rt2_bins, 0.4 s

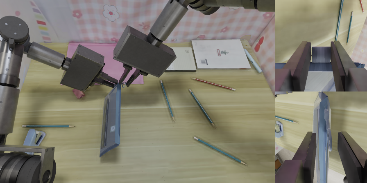R 498 100 146, -25 50 -83, -7 -86 -50, 19. L 533 148 85, -7 -81 -58, 14 -58 80, 17. Camera 212 81 586, 49 -4 -87, -4 -100 2

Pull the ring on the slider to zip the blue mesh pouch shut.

0 135 120 142 128 126 128 197 128 128 128 128 128 128 255
